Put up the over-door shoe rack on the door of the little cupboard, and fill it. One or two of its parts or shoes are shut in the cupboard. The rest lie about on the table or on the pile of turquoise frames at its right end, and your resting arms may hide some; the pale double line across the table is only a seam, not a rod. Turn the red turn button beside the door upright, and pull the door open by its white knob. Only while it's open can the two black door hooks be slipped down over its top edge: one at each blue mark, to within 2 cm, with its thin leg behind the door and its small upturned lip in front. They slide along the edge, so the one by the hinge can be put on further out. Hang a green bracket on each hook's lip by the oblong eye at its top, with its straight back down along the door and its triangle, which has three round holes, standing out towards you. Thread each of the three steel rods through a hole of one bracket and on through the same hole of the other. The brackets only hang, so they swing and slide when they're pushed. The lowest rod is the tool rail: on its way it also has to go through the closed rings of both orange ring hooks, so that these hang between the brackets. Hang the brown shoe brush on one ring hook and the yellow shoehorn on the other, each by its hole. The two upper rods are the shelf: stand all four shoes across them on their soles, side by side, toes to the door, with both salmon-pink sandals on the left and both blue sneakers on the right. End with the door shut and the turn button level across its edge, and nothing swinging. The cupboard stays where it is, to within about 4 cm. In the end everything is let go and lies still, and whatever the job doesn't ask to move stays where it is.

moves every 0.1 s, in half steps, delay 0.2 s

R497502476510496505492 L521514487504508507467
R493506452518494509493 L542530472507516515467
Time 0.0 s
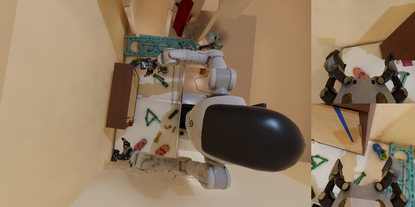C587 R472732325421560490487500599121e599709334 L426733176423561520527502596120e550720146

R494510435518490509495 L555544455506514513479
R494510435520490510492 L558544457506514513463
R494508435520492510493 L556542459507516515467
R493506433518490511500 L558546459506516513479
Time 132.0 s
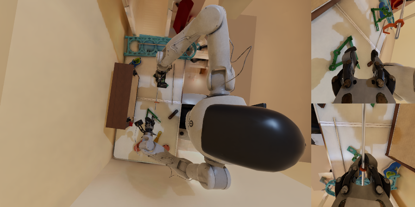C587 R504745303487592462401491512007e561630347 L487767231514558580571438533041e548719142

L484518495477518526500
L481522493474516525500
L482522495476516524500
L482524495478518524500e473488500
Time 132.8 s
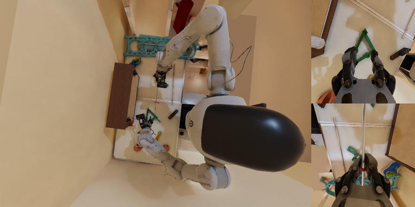C587 R504745303487592462401491512007e561630347 L479777227505585553595479524041e538715143

L490518495491518511500
L490518495489518512500
L495510497494510506500
L495508497497508505500
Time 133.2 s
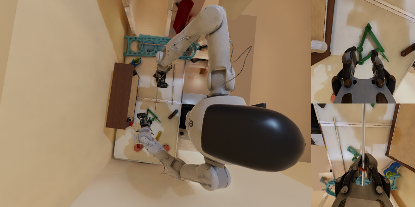C587 R504745303487592462401491512007e561630347 L476781226503589546598489514041e535713144

L494510495496512508500e481486493
L494512495494512508500e477484495
L491514490492512509500
L491512492492512507500
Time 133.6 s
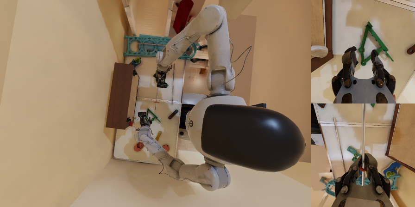C587 R504745303487592462401491512007e561630347 L475782226502590543600495506041e532712144

L496506495495506504500
hold
hold
hold
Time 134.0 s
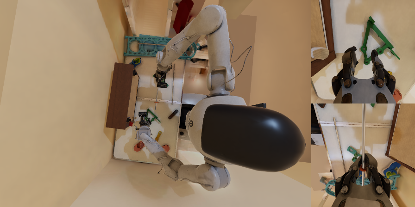C587 R504745303487592462401491512007e561630347 L473784225501592539600499501041e530711145

L502528508
L502556514
L507562508
L506550500
L503532497e486492502
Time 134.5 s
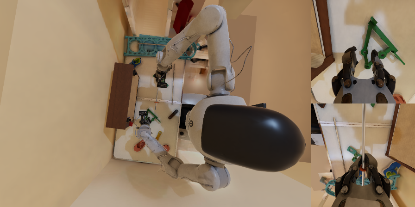C587 R504745303487592462401491512007e561630347 L473790227500592540600500501041e530711147

L504518499e483488499
L496508495498502501466
L497502497500500500466
L499500496500500500478
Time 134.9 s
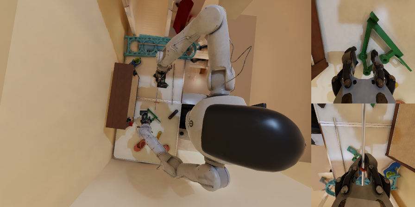C587 R504745303487592462401491512007e561630347 L474796227501592540600499500035e529711148

L499500496500500500481
L499500498500500500481
L499500498500500500481
L499476498
L499450498
L497436503
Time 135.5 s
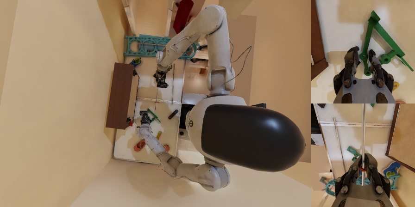C587 R504745303487592462401491512007e561630347 L474796227501592539600499500027e528710148

L497434503
L494460502
L492484502e490490495
Le491492497
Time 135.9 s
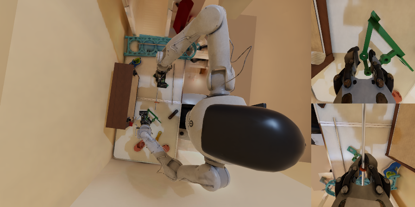C587 R504745303487592462401491512007e561630347 L474785226501592539600498500027e528709144

hold
hold
hold
L504496501505488488490
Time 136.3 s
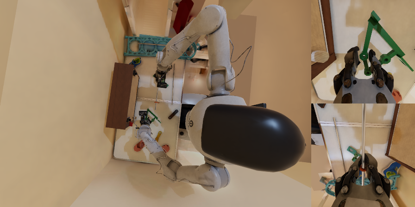C587 R504745303487592462401491512007e561630347 L474784227501592539600499500027e527708143

L508496499510476478490
L508498498512472477490
L512500498512472477490
L513500496511472476490
L511502496511472476490
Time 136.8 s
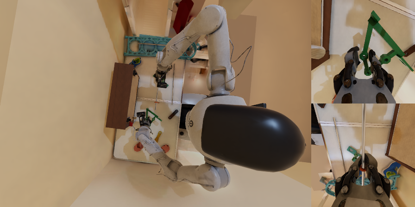C587 R504745303487592462401491512007e561630347 L476783227507588547598485515027e529709143

L511502496511472476490
L513500496513472475490
L511500494513472475490
L511502494511472476490
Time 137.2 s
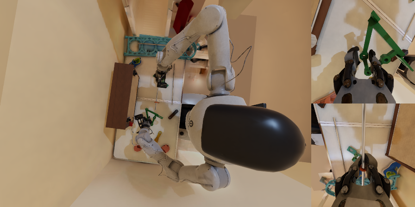C587 R504745303487592462401491512007e561630347 L479783227512582556588466532027e532711142

L511500496511472476490
L511498496511472476490
L510498497511472474490
L510496497512474473490
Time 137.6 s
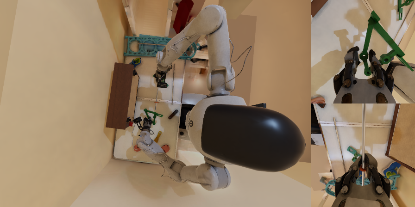C587 R504745303487592462401491512007e561630347 L482782227513574566573448544027e536713140

L508494498512474473490
L508492498511474474490
L506488500511474474490
L506486500512474473490
